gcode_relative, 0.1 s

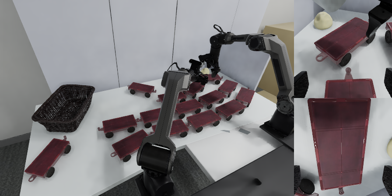R 488 -354 91, 12 -20 -97, 90 -39 19, 99. L 448 -219 94, 36 -83 -42, -92 -39 -3, 93. Camera -229 435 569, 74 -33 -58, -41 -91 0

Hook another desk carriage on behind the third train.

T1 G91 G1 X1.5 Y-0.9 Z-10.5 A0.0 B0.0 C0.0 S99.3
T2 G91 G1 X0.3 Y-2.6 Z-5.6 A0.0 B0.0 C0.0 S93.9
